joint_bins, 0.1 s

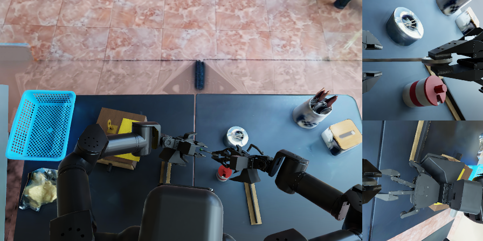R joints -49 -67 92 -104 -21 -14 17, 382 -124 149, 26 81 -53, 91 -2 42, 9. L joints -66 24 -118 -73 35 -15 -16, 423 -75 69, 5 -81 -58, -91 21 -37, 31. Camera 40 -1 1257, 40 2 -92, 8 -100 1

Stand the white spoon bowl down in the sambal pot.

128 128 128 128 128 128 128 0 129 127 128 129 128 128 128 78
